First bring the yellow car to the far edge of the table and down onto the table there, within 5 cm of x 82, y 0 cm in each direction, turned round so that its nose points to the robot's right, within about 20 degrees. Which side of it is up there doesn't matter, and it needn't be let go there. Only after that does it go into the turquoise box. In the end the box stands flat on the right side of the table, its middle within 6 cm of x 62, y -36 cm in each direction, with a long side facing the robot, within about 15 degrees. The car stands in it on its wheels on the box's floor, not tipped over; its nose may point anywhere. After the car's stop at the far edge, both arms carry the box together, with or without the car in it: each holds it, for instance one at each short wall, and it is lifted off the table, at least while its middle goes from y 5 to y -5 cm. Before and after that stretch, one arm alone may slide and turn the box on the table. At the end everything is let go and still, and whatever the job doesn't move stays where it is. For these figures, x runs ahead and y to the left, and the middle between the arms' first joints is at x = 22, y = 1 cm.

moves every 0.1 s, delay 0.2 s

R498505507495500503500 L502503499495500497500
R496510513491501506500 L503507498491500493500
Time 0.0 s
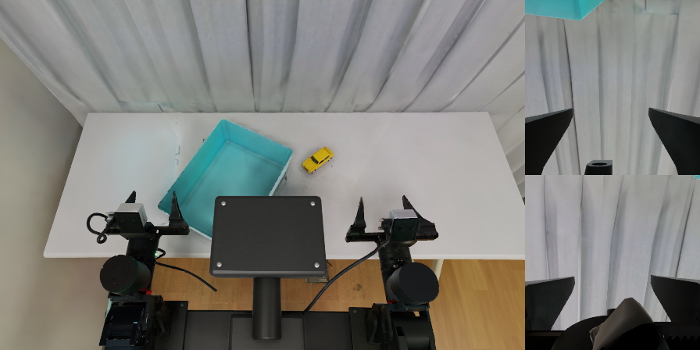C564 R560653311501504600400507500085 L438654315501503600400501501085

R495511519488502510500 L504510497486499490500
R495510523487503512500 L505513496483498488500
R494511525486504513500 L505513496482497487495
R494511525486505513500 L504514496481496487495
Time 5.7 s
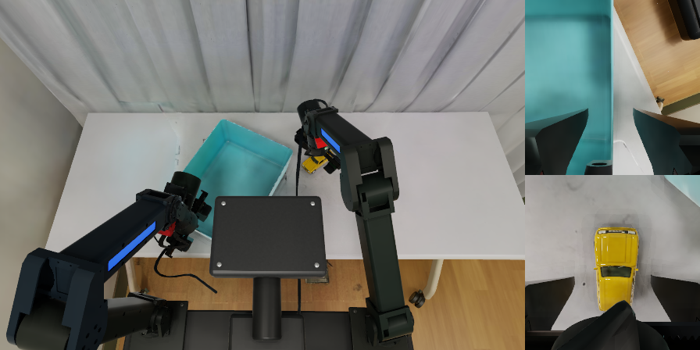C564 R541716367519598512438502578085 L453700306505600509453510412050

R501507503 L500508500
R501505502 L500505500
R501502502501500499460 L500503501501500500460
R501500501501500499460 L500502500501500500460
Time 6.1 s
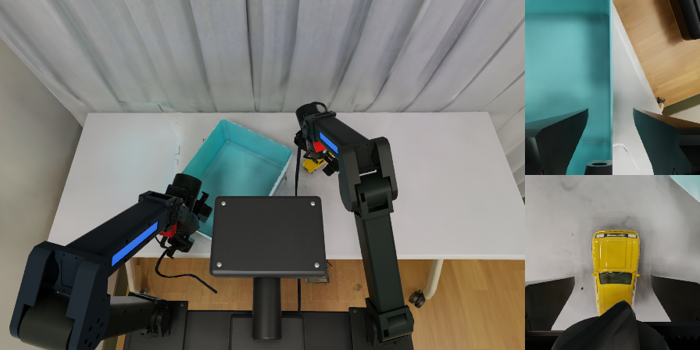C564 R541718368520597514439502579085 L453702306505600508453510412050

R501500501501500499460 L500501500500500500465
R501500501501500500460 L500501500500500500484
R501500500500500500460
R502500499500500499460
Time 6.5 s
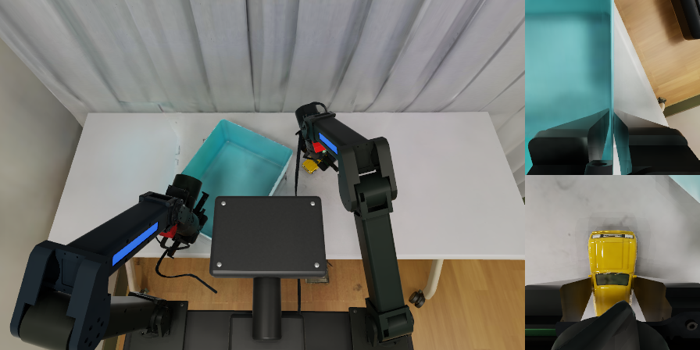C564 R541718368520597514438501579043 L453702306505599509453510412002

R502499500500500499460
L500502499
L500504499
L500504500
L500503500
L500503500
L500503500
L500503500
L500503500
L500503500
L500503500
L500503500
L500503500
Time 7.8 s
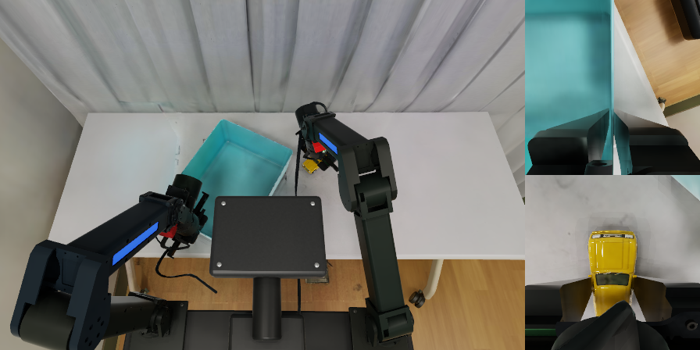C564 R541718368521597515439501579043 L453702306505599509453510412003

L500503500
L500503500
R499487501499491500490 L496501502500503500498
R497474503498483501490 L491499503500505500498
R493473507499478501490 L485498506500508500498
R488479513500477503490 L482498508500511501498
R486487512500476503490 L480497511501514500498
R485490512499476503490 L478497512501516500498
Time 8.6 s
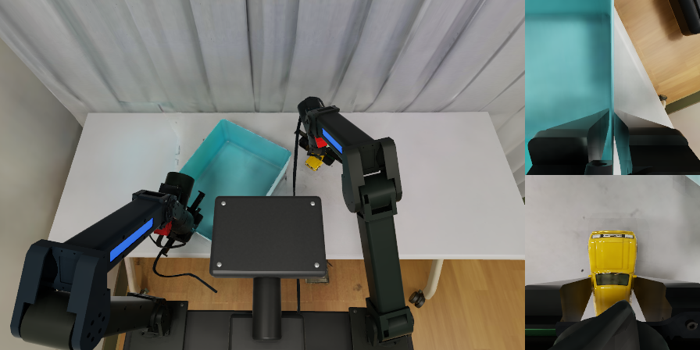C564 R541711369519597516422505563043 L449702307506600508447510416003

R485492512500475502490 L478498514501517500498
R485492513501475502490 L479498515501517500498
R484494512501476502490 L481498515501517500498
R483493514501476502490 L481498515501517499498
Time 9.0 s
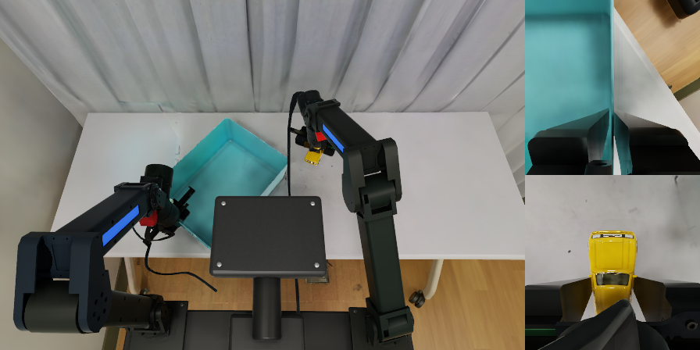C564 R538708372514597519407506537043 L439702312506600507434509425002

R483494513501476502490 L481499516501518499498
R483495512501476502490 L482499516501518499498
R483496512502476502490 L484499517501518499498
R482496512502475502490 L484499517501517499498
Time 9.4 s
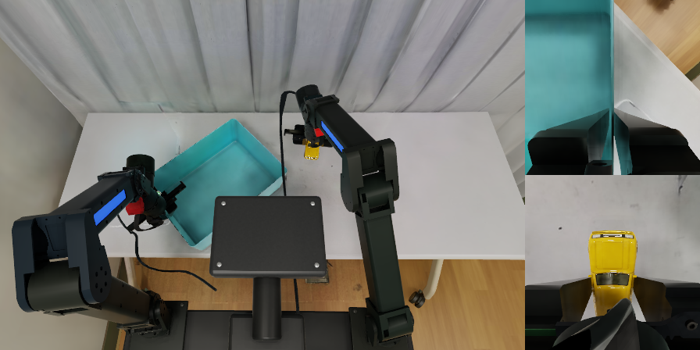C564 R535706376509597522401506510043 L431702317507600506422509438003

R481496513503475502490 L485499518500517499498
R480496514504475501490 L486499518500517499498
R480497514504476501490 L486499517500517499498
R479497514504476502490 L487499516500516499498
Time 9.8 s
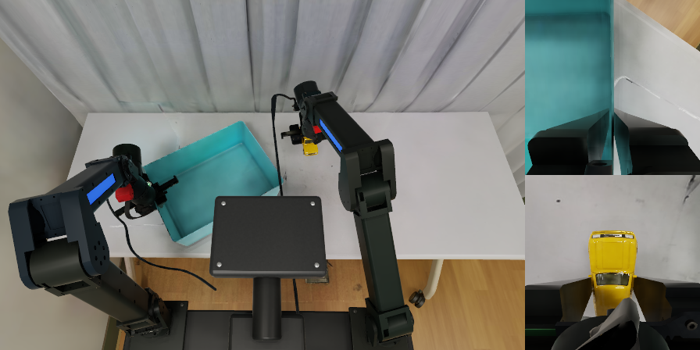C564 R531705379504597524402508481043 L424702324508600504412509453003

R479497514505476502490 L488500517500516499498
R478498514505475501490 L489500517500517499498
R477499514505475501490 L489500517500517499498
R476499514506475502490 L489500517500517499498
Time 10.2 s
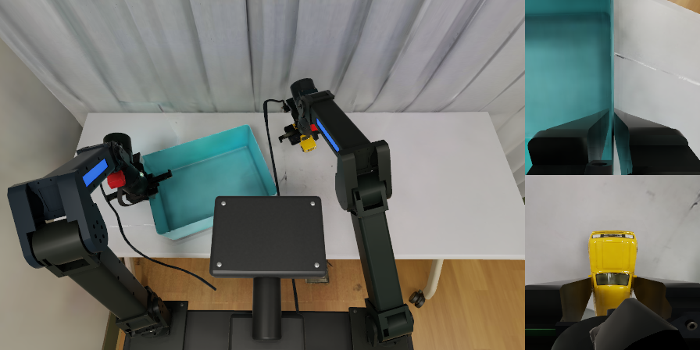C564 R527705383499596527412512455043 L418702331509600503405509469003

R476499514506476502490 L490501518500516499498
R476499515507476501490 L491501518500516499498
R475500514507475501490 L492503518499517499498
R474500513507475501490 L492505517499517499498
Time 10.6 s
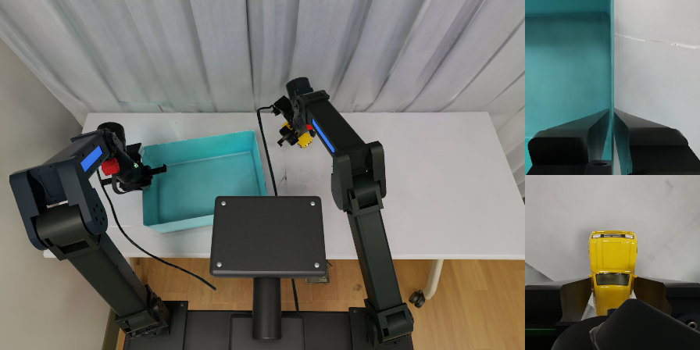C564 R522706386494595530428517433043 L414702338509600501401509486003

R474500514507476501490 L496504509499511499498
R474500514507476501490 L499503502500506500498
R474501513508475501490 L501503499500503500498
R474502512508475501490 L501504499499503500498
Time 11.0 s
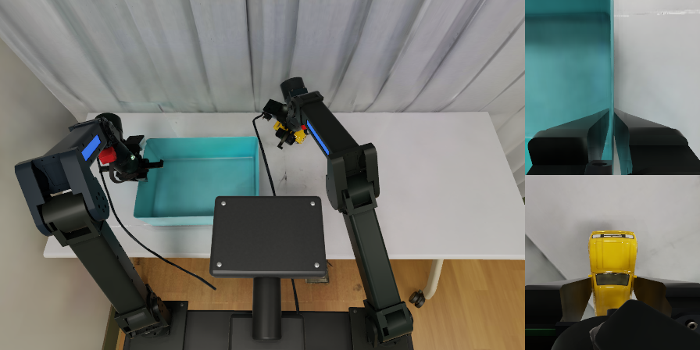C564 R517707390489594533450524417043 L411702343510600500400510498003

R473502513508476501490 L501503499499503499498
R473502513509476500490 L501503499499503499498
R476506512508479501490 L501504499
R480509511506483502490 L501503498
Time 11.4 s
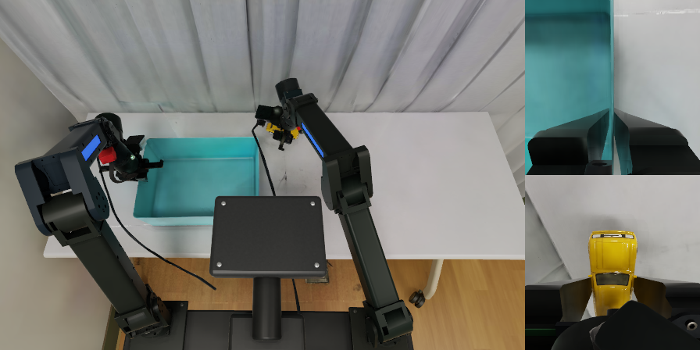C564 R511710393484592536476532408043 L411702343510600500400510499003

R483509509505487503490 L501503498
R484507506504490504490 L501504498
R484503506504492505490 L501504498
R485503505503494505490 L501503498
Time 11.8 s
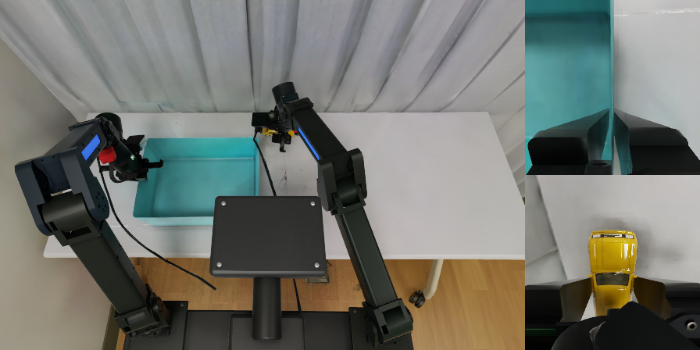C564 R509714395482591538491537407043 L411702343510600500400510499003

R487504504502496505490 L501503498
R487504503502497505490 L501504498
R487504503501497505490 L501504498
R488504503501498505490 L501503498
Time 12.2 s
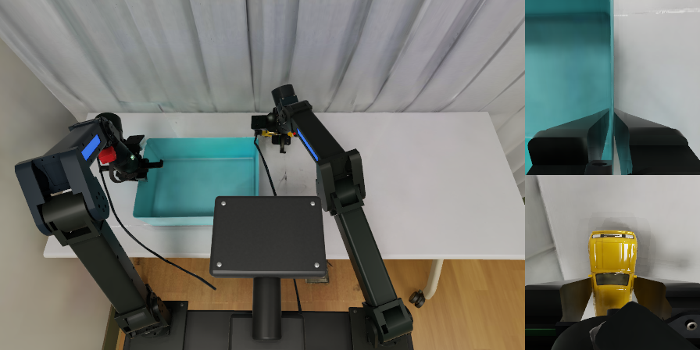C564 R508717396481590538494538408043 L411702343510600500400510499003

R489504502501498505490 L501503498
R491504501501498504490 L501504498
R492503501501499504490 L501504498
R492504501501499504490 L501503499
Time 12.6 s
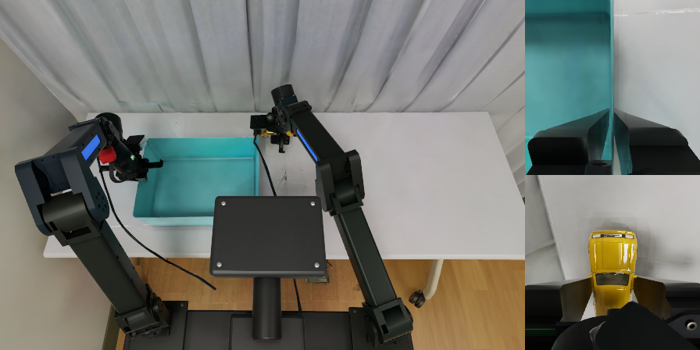C564 R507717396479590539494538408043 L411702343510600500400510499003

R492504501500499503490 L501503498
R492503501500499503490 L501504498
R492503501501499504490 L501504498
R492504501501499504490 L501504498
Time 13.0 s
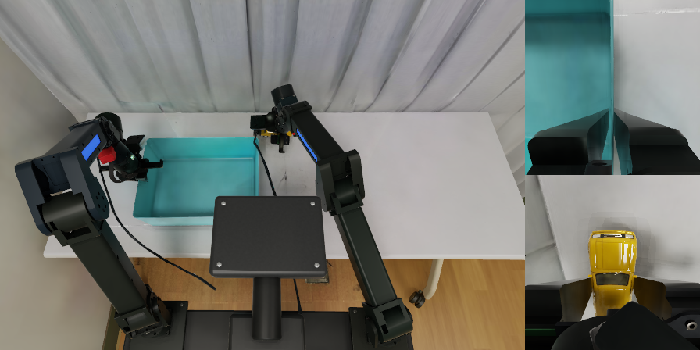C564 R507717396479590539494538408043 L411702343510600500400510499003

R492503501501499504490 L501503498
R492503501500499504490 L501503498
R492503501500499504490 L501503499
R492504501500499504490 L501503499
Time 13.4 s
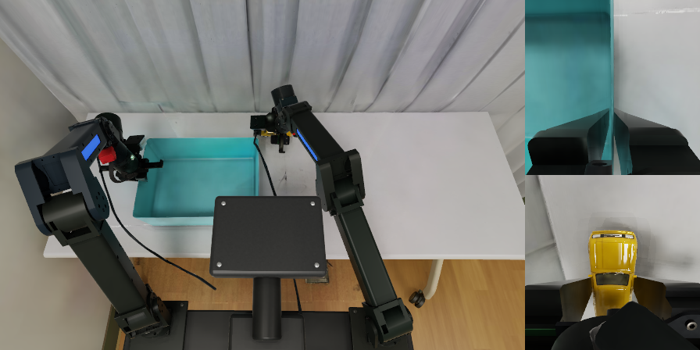C564 R507717396479590539494539408043 L411702343510600500400510499003

R492504501500499504490 L501503498
R492503501501499504490 L502503498
R492503501501499504490 L502503498
R492503501500499504490 L501503498
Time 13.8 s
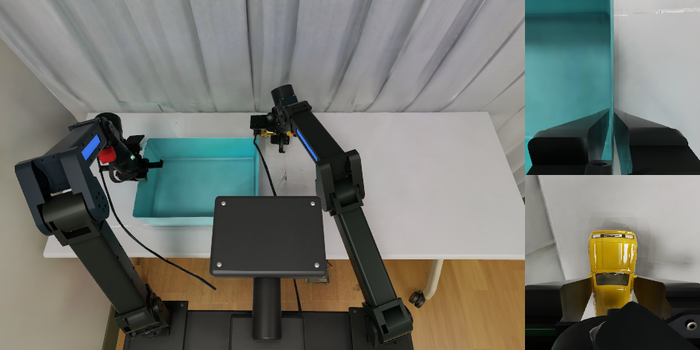C564 R507717396479590539494539408043 L411702343510600500400510500003

R492504501500499503490 L501503498
R492504500500499504490 L502503498
R492503501501499504490 L501503498
R492504501501499504490 L502503498
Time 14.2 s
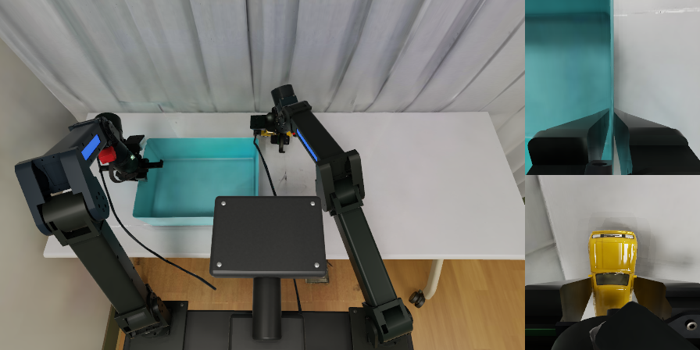C564 R507717397479590539494539408043 L411702343510600500400510500003

R492504501500499504490 L501503499
R492503501500499503490 L501503498
R492503501500499504490 L502503498
R492503501501499504490 L502503498
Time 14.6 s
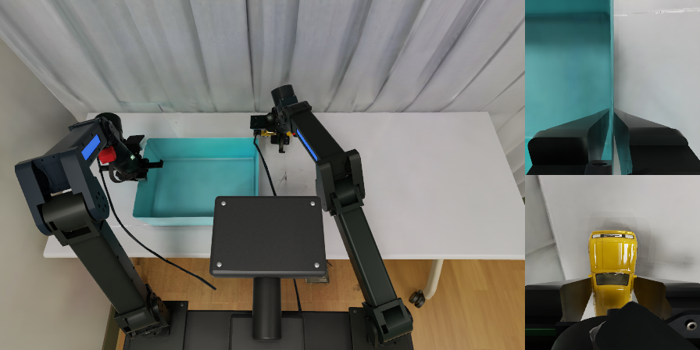C564 R507717396479590539494539408043 L411702343510600500400510500003

R492504501501499504490 L501503498
R492504501500499504490 L501503498
R492503501500499504490 L502503498
R492503500500499504490 L502503498
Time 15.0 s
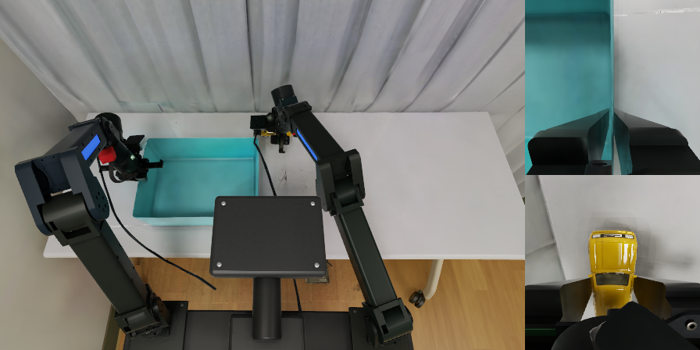C564 R507717396479590539494539408043 L411702343510600500400510500003

R492503501500499504490 L501503498
R492504501500499504490 L501503498
R493489498500499504490 L501503498
R494474495499499504490 L502503498
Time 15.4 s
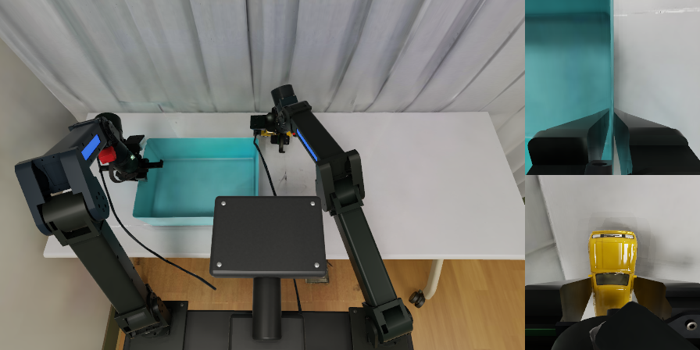C564 R507717397479590539494538408043 L411702343510600500400510500003

R493473494499499504490 L501503498
R492466496500499505490 L506502501
R492460497501499505490 L510501503
R493456495500499505490 L513500504
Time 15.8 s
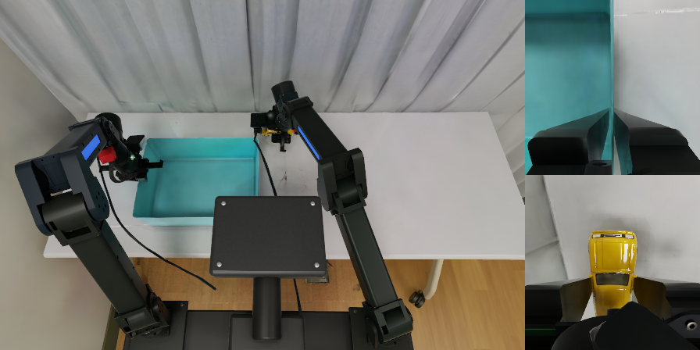C564 R508710394480591537494537407043 L411702343510600500400510500003

R492465498500499505490 L512500503
R492466495499499505490 L516500506
R493465490497499505490 L522499509
R493459487497499506490 L527499511
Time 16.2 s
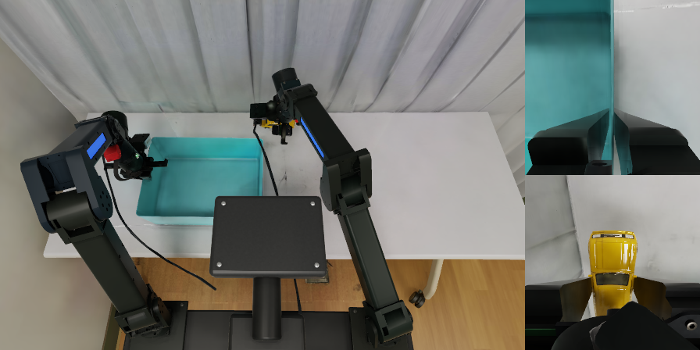C564 R508698393480591536494536407043 L415702344510600499400510502003

R491466492499499506490 L520499508
R489472484496500507490 L519499509
R489478473491500507490 L522499511
R487475466489500507490 L527499513
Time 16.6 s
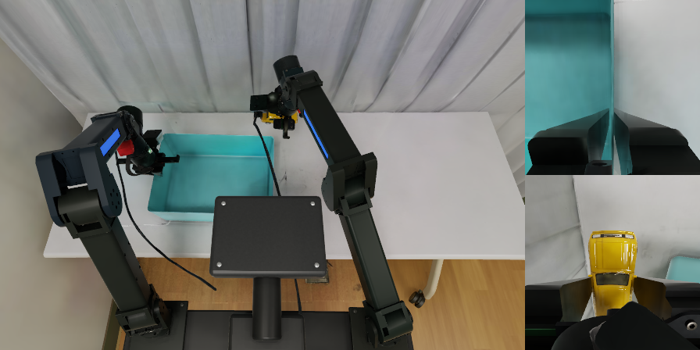C564 R509687388481593533493532405043 L422702348510600499401510503003

R485479464489500507490 L529499513
R484487461487501507490 L528499513
R484493460486501507490 L527499513
R484503462487501507490 L527502513
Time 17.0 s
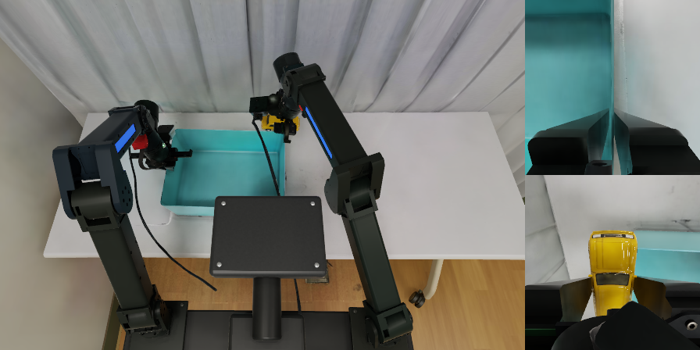C564 R509682375481596518491517402043 L432702352510600499401510504003

R483511466489501507490 L527504513
R482514472491501507490 L526505512
R482520485496501507490 L517504507
R483525495499501507490 L509504503
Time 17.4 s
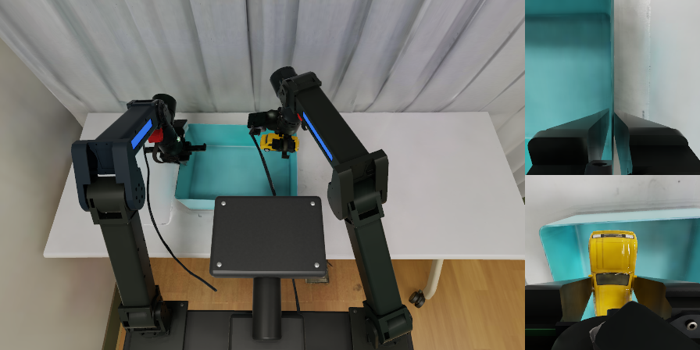C564 R508688361481598502489500401043 L441702357510600499401510503003

R483530501501500507490 L504504501
R483532502502500507490 L503504501
R483534501501500507490 L503504501
R483530501501500507490 L503504502
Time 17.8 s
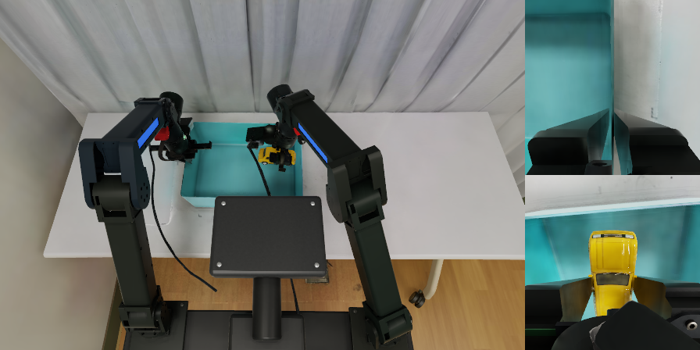C564 R506699358481598501489499401043 L442702357510600499401510503003

R485516502501500507490 L503504501
R486512502501500506490 L503504501
R487512502500500506490 L503504501
R488515500499500506490 L503504501
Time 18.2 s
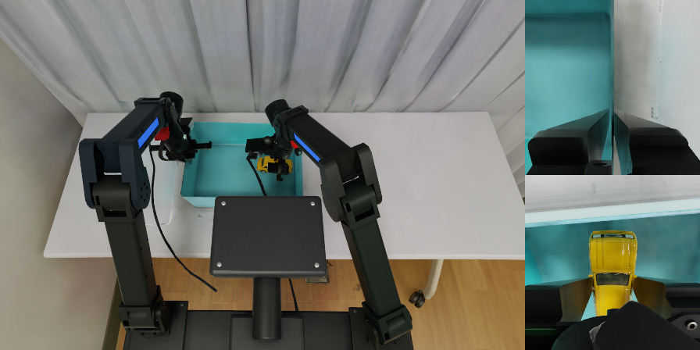C564 R505709358480598502488500401043 L442702357510600499401510503003

R489513500499500506490 L502504501
R488508501500500506490 L502504501
R488505501500500506490 L503504501
R488504500500500506490 L503504501
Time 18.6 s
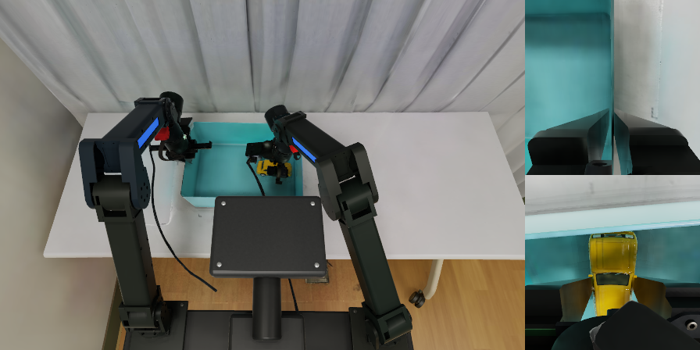C564 R505715358480598502488499401043 L442702357510600499401510503003

R488505500500499506490 L503504501
R488506500500499506490 L502504501
R488506500500499506490 L502504501
R489503500500499506490 L503504501
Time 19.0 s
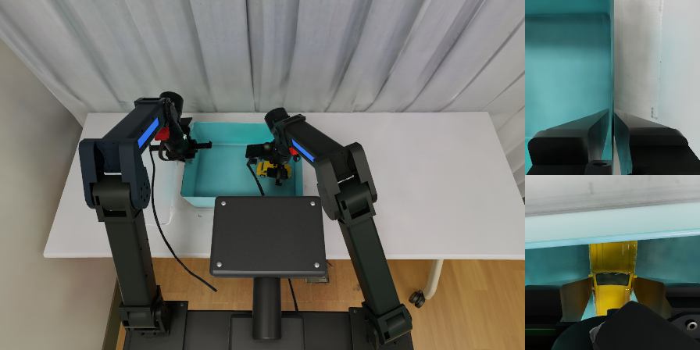C564 R505717358480598502488500401043 L442702357510600499401510503003

R490502500499499505490 L503504501
R491502499499500504490 L503504501
R492502499499500504490 L503504501
R492502499499500504490 L503504501
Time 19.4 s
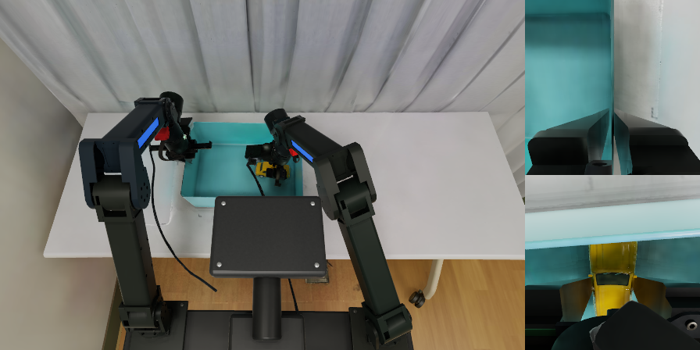C564 R504717358478598502489500401043 L442702357510600499401510503003

R493502499499500504490 L502504501
R493502499499500504490 L502504501
R493502499499500504490 L503504501
R493502499499500504490 L503504501
R493502499499500504490 L503504501
R494501499 L502504501
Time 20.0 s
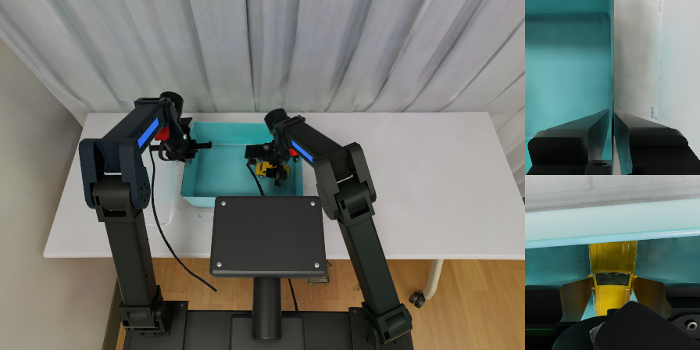C564 R503717359477597502489500401043 L442702357510600499401510503003

R496501499 L502504501
R497501499 L503504501
R497501499 L503504501
R498501499 L503504501
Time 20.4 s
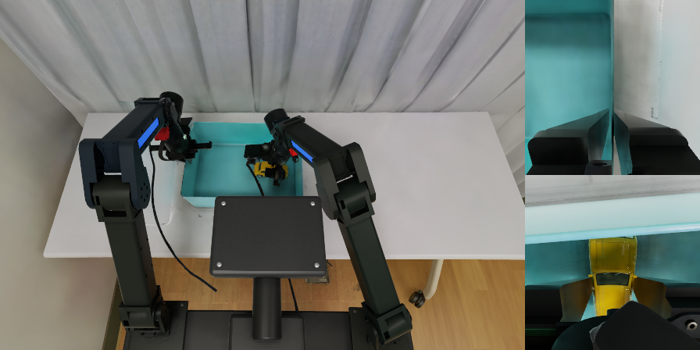C564 R502718359476597502489499401043 L442702357510600499401510503003

R499501498 L503504501
R499501498 L503504501
L502504501
L502504501
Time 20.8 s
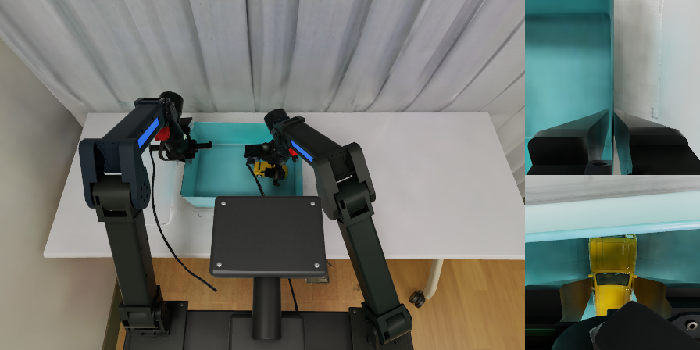C564 R502718359475597502489499401043 L442702357510600499401510503003

L503504501
L503504501
L503504501
L502504501
R500500499500500499523 L503504501
R500500499500500499523 L503504501
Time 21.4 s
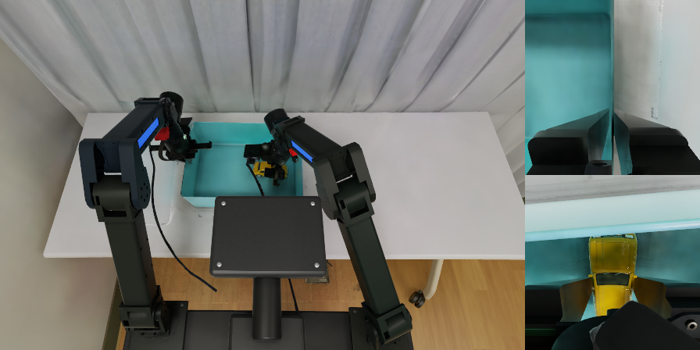C564 R502718359474597502489499401043 L442702357510600499401510503003

R500500499500500500520 L503504501
R498498503 L503504501
R498498505 L502504501
R498497505 L502504501
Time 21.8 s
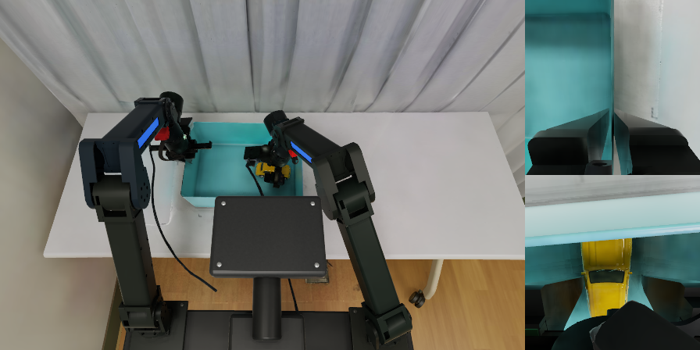C564 R502718357476597500489497401065 L442702357510600499401510503003

R499497505 L503504501
R501484505501502501500 L503504501
R504470505501504500500 L503504501
R509453504500511500500 L502504501
R510444505500517500500 L502504501
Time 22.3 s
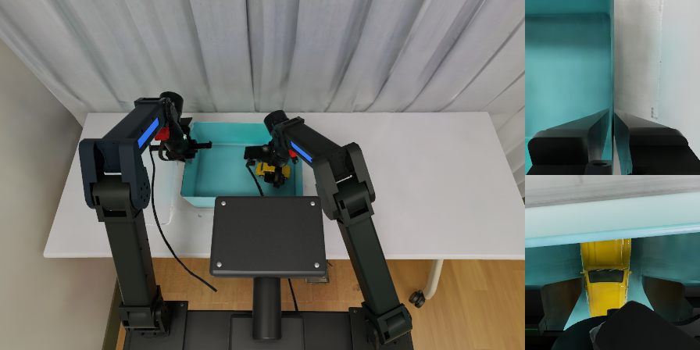C564 R503716356477597499486496401065 L442702357510600499401510503003

R510453504499521500500 L503504501
R509465502498522499500 L503504501
R509473502498522499495 L503504501
R508473503499521499495 L502504501
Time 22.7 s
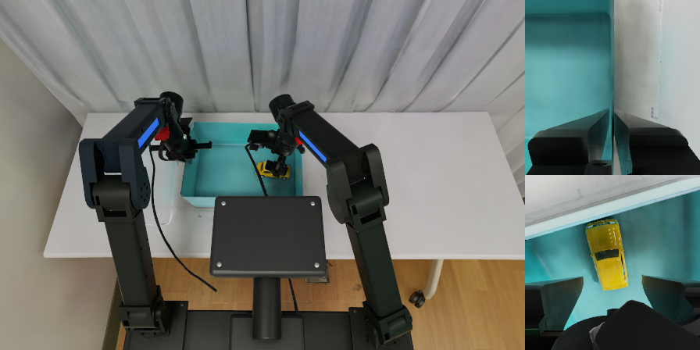C564 R507701357478598502464494407065 L442702357510600499401510503003

R508473504500521500500 L502504501
R508474503500522500500 L503504501
R510477502500522500500 L503504501
R511479502500522499500 L503504501
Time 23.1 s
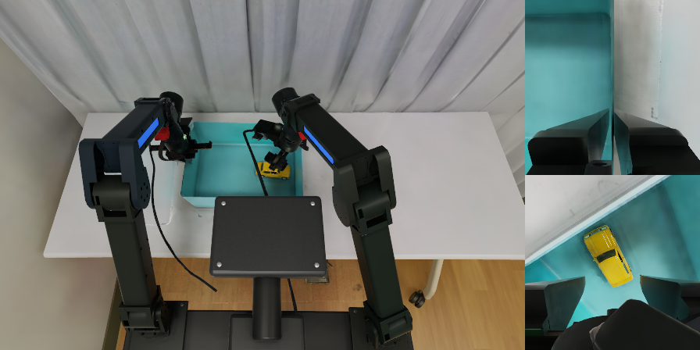C564 R510694356481598503441491420061 L442702357510600499401510503003

R512482502500522499500 L503504501
R513483501501522500500 L502504501
R514485501501522500500 L502504501
R515487503502522500500 L503504501
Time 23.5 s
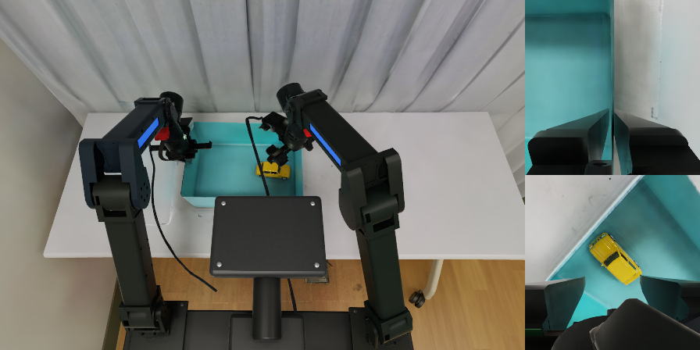C564 R514690355484599505421490439061 L442702357510600499401510503003

R516490503503522500500 L503504501
R517491502503522500500 L503504501
R516493504503522500500 L503504501
R515495504504521500500 L502504501
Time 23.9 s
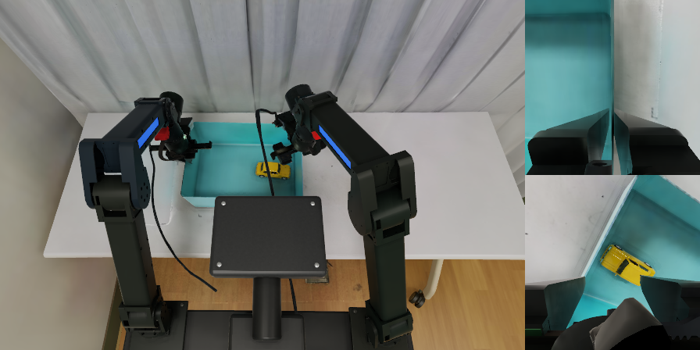C564 R520689353488599506408491463061 L442702357510600499401510503003

R512506506504521500493 L502504501
R509514509504522501493 L503504501
R504518511504517501490 L503504501
R501517512503511501494 L503504501
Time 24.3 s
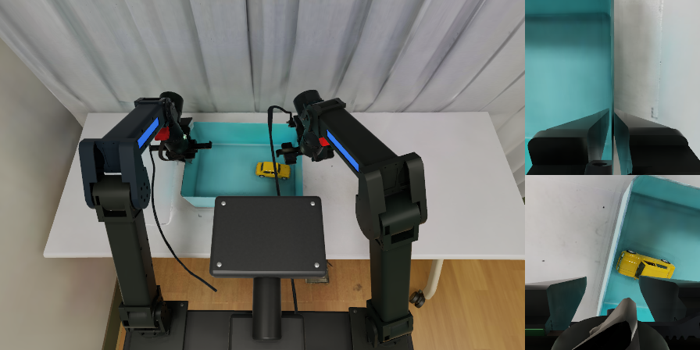C564 R525693352490599509401491488055 L442702357510600499401510503003

R499514512503507501500 L502504501
R498510511503505501500 L502504501
R498506510504504500500 L503504501
R499501509504503500500 L503504501
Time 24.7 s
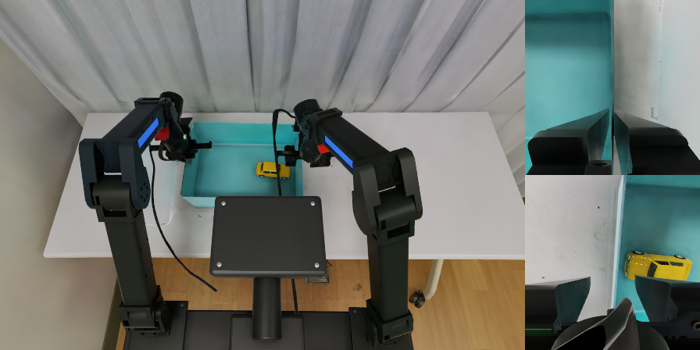C564 R525700353490599509400490500049 L442702357510600499401510503003

R499500508503502500500 L503504501
R500502509503501500500 L503504501
R499503508503501500500 L502504501
R499501509504501500500 L502504501
